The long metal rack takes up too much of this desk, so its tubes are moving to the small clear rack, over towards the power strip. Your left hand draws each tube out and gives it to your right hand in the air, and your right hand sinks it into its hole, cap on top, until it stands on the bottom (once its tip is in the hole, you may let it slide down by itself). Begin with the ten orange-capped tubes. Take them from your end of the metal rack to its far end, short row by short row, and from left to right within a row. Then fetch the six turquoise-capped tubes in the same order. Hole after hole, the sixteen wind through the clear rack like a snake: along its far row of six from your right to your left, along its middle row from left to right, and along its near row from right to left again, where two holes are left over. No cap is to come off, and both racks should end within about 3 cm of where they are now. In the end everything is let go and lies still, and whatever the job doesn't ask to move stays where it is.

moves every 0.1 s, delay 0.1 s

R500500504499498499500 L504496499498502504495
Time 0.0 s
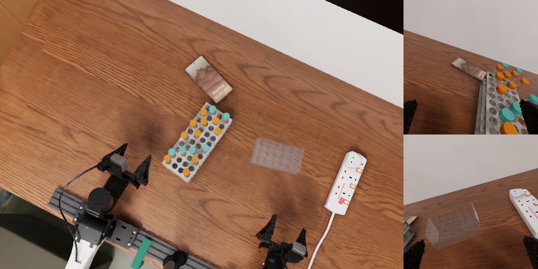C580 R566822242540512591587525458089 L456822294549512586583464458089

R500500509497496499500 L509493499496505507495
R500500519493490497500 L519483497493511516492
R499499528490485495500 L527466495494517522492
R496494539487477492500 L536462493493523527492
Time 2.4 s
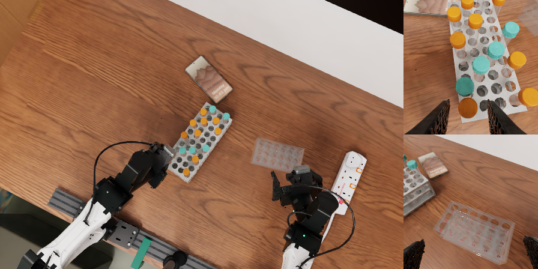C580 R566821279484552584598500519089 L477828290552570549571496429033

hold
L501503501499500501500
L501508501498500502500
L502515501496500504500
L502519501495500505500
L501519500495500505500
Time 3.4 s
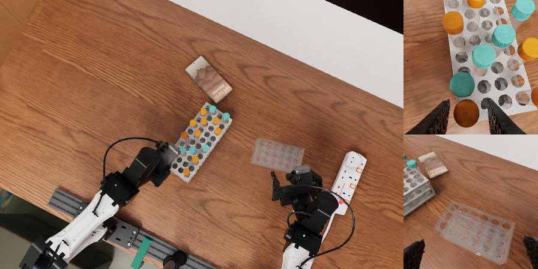C580 R566821279483552584598501519089 L478835290547577543571496429033

L499502499
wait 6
R501500500500500500495 L499501499500500500495
R501500500500500500495 L499501499500500500495
R501500500500500500492 L499501500500500500492
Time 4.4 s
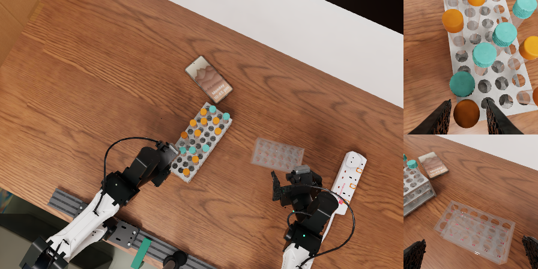C580 R566821279483552584598501519086 L477835290547577543571496429030

R500501500500500500492 L499501500500500500492
R500501500500500500492 L499501500500500500492
R500501500500500500492 L500500500500500500492
R500501500500500500492 L500500500500500500492
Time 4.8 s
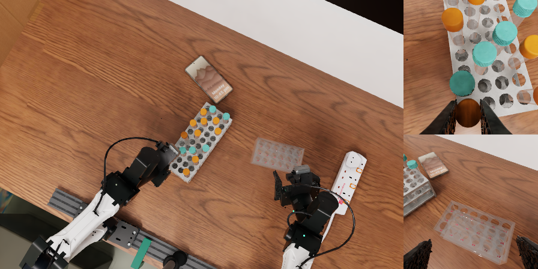C580 R566821279483552584598501519074 L477836290547577543571496429021

R500501500500500500492 L500500500500500500495
R500501500500500500492 L500500500500500500495
R500501500500500500492 L500500500500500500506
R500501500500500500492
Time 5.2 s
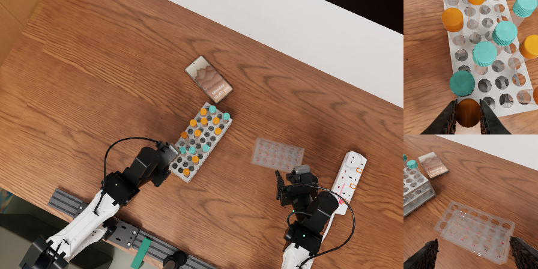C580 R566821279483552584598501519062 L477836290547577543571497429020

R500500500500500500492
R500500500500500500492
R500500500500500500492
R500500500500500500492
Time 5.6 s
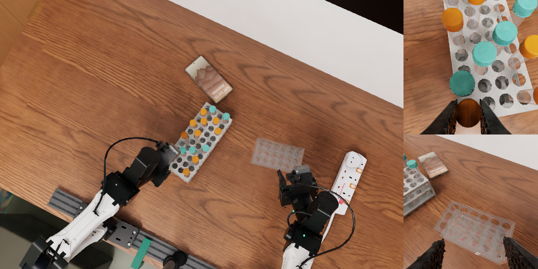C580 R566821279483552584598501519050 L477836290547577543570497429020

R500500500500500500492
R500500500500500500493
hold
hold
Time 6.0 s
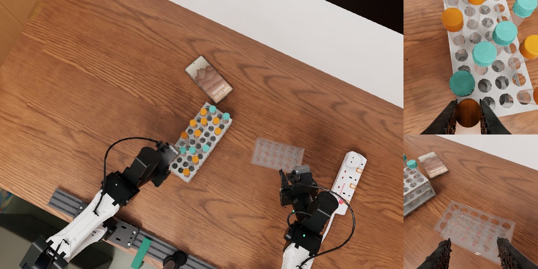C580 R566821279483552584598501519039 L477836290547577543570497429020

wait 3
R500498500 L503487503502500498500
R500495500 L506474507504500497500
R499489500 L507460507504500496500
R499483500 L508446509505500495500
R495476500502498500500 L508435508506500494500
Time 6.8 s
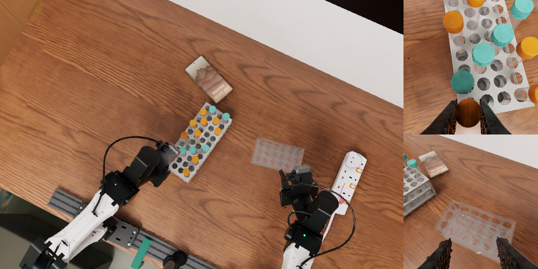C580 R566821279483553583598502519039 L477832290546578542571496429020

R492470499504496499500 L507430507506500494500
R485468497505494499500 L506431505506500495500
R481467496507492499500 L505434504505500496500
R476472495507489500500 L504439504504500497500
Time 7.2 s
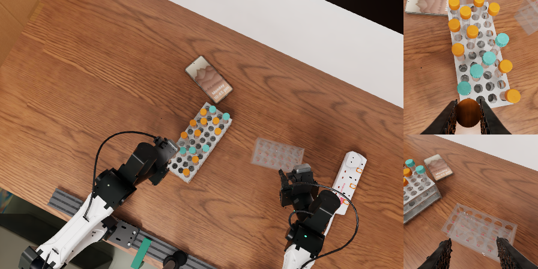C580 R564815279480553583598503521039 L478815290547577543570497429020

R474477494507488500500 L503443505503500497500
R470483493507487500500 L509453504503504497500
R468487492507486500500 L515460502503508497500
R467492490507486501500 L531470499503518497500
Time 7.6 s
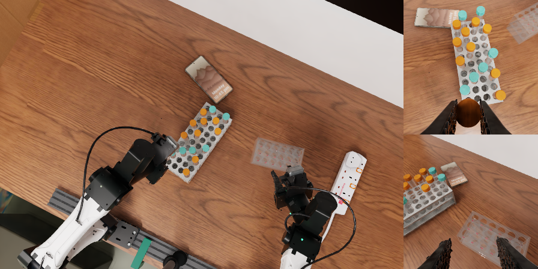C580 R557810278471548583595503531039 L478801290547577543570497428020

R467498488506486502500 L545477495503527496500
R468501487505487502500 L561480490504539495500
R469501487504487502500 L573479486505547493500
R472500488504488501500 L582478483506553492500
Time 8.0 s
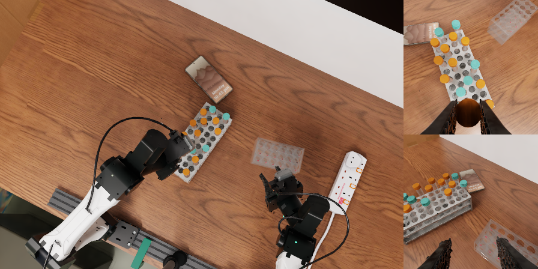C580 R548808276460542581590502543039 L491798290556578529549498413020

R474501489504489501500 L585478481506557491500
R476501494504491501500 L582482479506556491500
R477502498503492501500 L576487478505555491500
R479503504501495501500 L563492478504548492500
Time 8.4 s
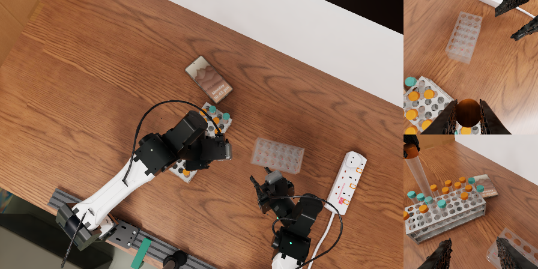C580 R541807276452538579585500552039 L517797288564576497498497400020

R481505508499497501500 L554496481503542491500
R485509511497500502500 L536499484501531493500
R490509513496502502500 L523502487499522494500
R495506510496503501500 L513497491499513494500
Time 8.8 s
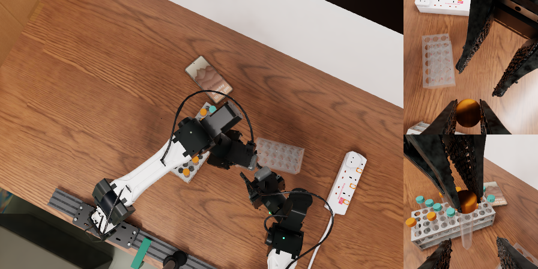C580 R534807279447536577582498557039 L531802283558577472461496408020

R498504508497503501500 L510492494500508493500
R501499506499503500500 L508488495500505494500
R502497504 L508488496499504494500
R502497503 L508488496499503495500
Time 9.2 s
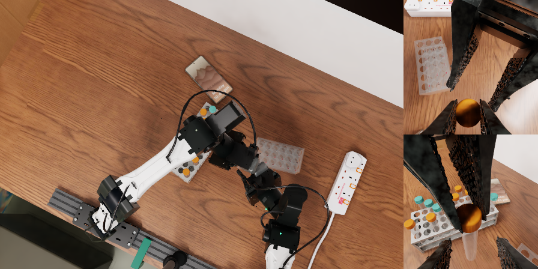C580 R533809281447538576582501557039 L532803282557576469455497411020

R502497502 L508489496498502495500
R501497502 L506492496498502497500
R501497502 L503497498
R501497502 L502499499
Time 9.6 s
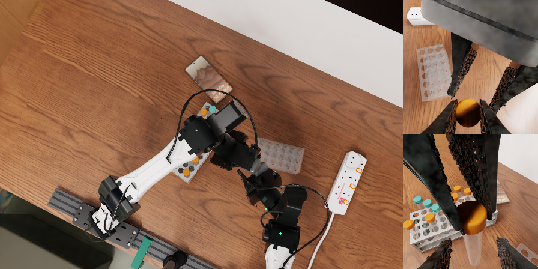C580 R533809281448538577583501556039 L534800281559574467453498412020

R501497501
hold
hold
hold
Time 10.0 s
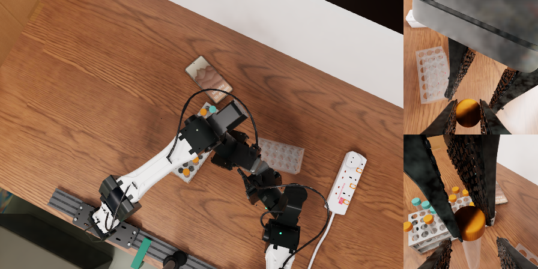C580 R533809281449538577584501555039 L535800281559573466452497412020

hold
R499499499501500500495
R499499498501500500495
R499500498500500500492
R499500497500500500492
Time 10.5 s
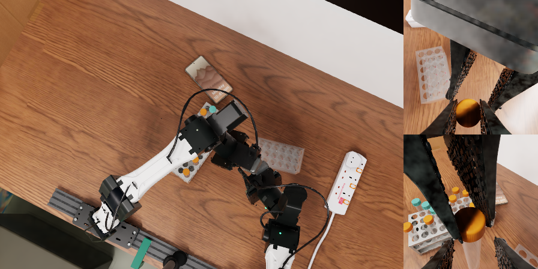C580 R533809282449538577584501555033 L534800281559573466452497412020

R499500498500500500492
R499500498500500500492
R499501498500500500492
R499501498500500500492
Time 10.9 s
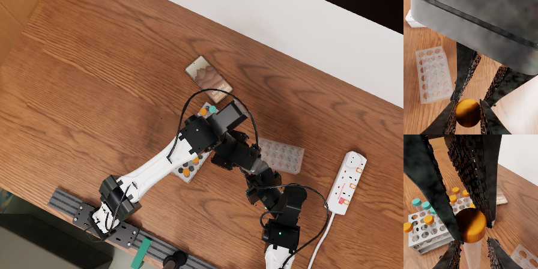C580 R533808281449538577584501555021 L534800281559573466452497412020

R500501498500500500492
R500502498500500500493
R500502498500500500494
R500502498500500500495
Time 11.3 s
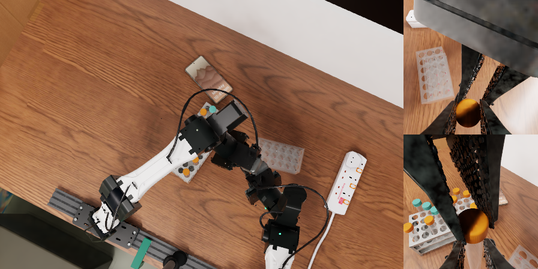C580 R533808281449538577584500555015 L535800281559573466452498412020

R500502498500500500495
R500502499500500500506
R500502499
R500502499
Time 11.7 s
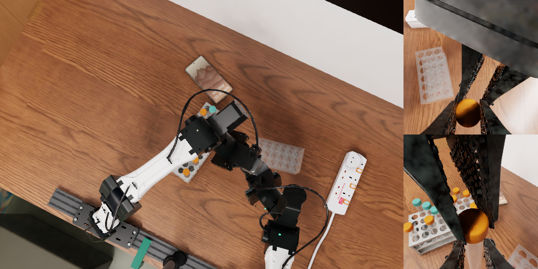C580 R533808281449537578584500555015 L535800281559573466452497412020

R500502499
hold
hold
L500501501500500500514
L500501501500500500512
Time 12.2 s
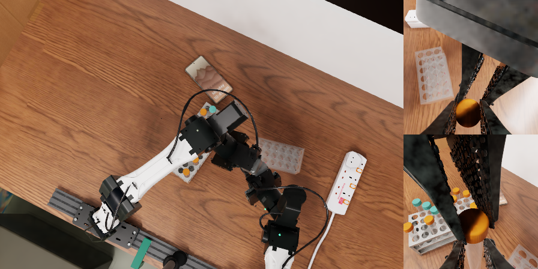C580 R533808281449537578584500555015 L535800281559573466452497412023

L500501500500500500507
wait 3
R502497500 L496498502
R504496499 L493496504
R514493501502502500500 L483493506500496499500
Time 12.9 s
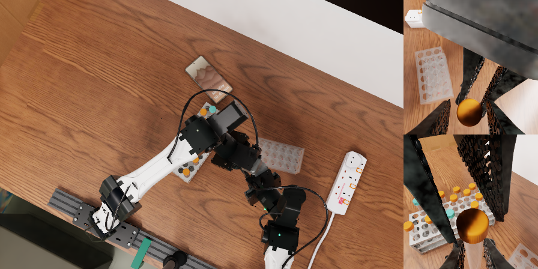C580 R533809281449538577584501555015 L534800281559573465452497412032

R524489504504504499500 L475489510501492498500
R538488512504509499500 L465487507500481498500
R547488519505513498500 L460481502501472496500
R559490528505518498500 L452487496499461497500
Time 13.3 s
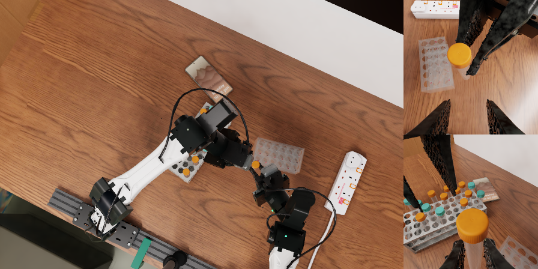C580 R541808281454537581587501549015 L528801283562573472461499408032

R567495531503522499500 L446498496496453498500
R572504532501525501500 L442520498493446500500
R573510531501526502500 L441537500492442500500
R564526524498524503500 L444551502491443500500
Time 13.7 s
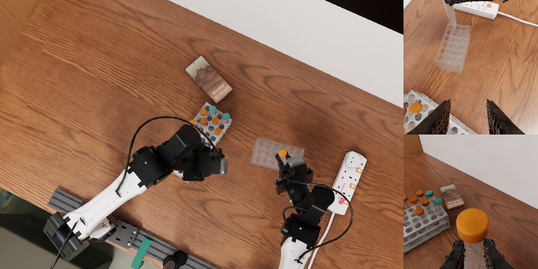C580 R561808290472532591595496530015 L512802281573569503502503400032

R555538518496522504500 L447556504492446500500
R539540512496517504500 L456554508494453499500
R527541506495513504500 L462550510496460499500
R516537502495508503500 L474537510498471499500
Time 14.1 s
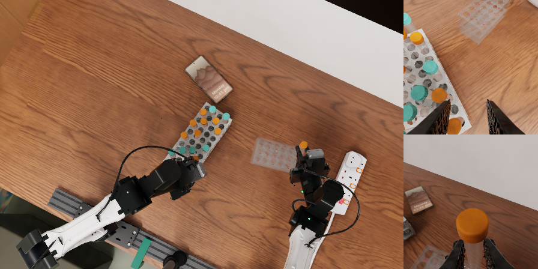C580 R575817296488531594599498513015 L498821278565570531546497411032

R512532501496506502500 L482527509500481499500
R510520502498505501500 L490512508501488498500
R510511503499504501500 L492504505501492499500
R509507502499504501500 L495499504501495499500
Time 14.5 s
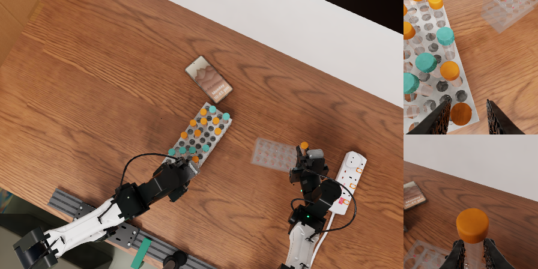C580 R577823296491532594599499510015 L493830279558571540560496420032

R509507502499504501500 L496498503501496498500
R509507501499504501500 L496498502501497498500
R508508501498504501500 L496498502501497499500
R508509501498504501500 L497498502
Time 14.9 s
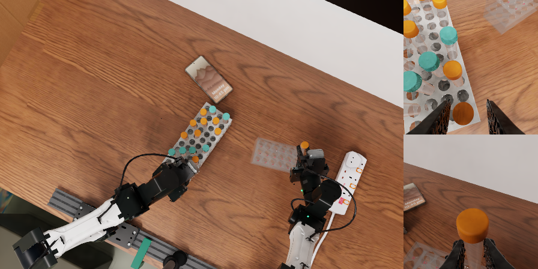C580 R577823297491531595599498510015 L493830280558570542562496422032

R508509501498503501500 L498499502
R507508501498503501500
R505503500
R502500501
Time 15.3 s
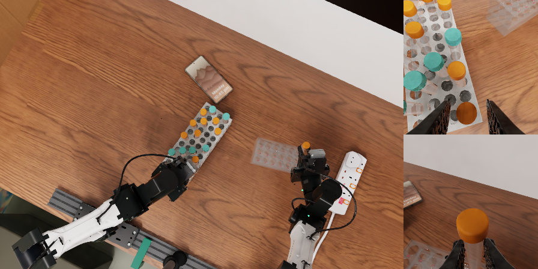C580 R578825296493533594600500508015 L492829280557570543563496423032

hold
hold
hold
hold
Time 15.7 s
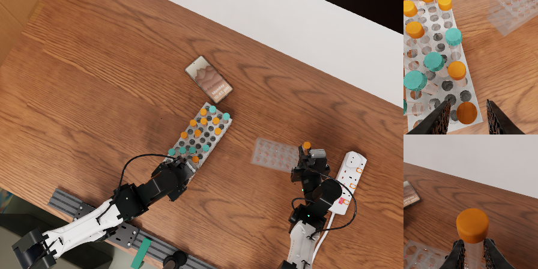C580 R579825296494533594600500507015 L492829280557570543563496423032

R500499501 L500504499
R501498501 L500507499499500502500
R502501501 L500512500498500503500
R503502501 L502515501497500504500
R503507501 L502517500496500505500
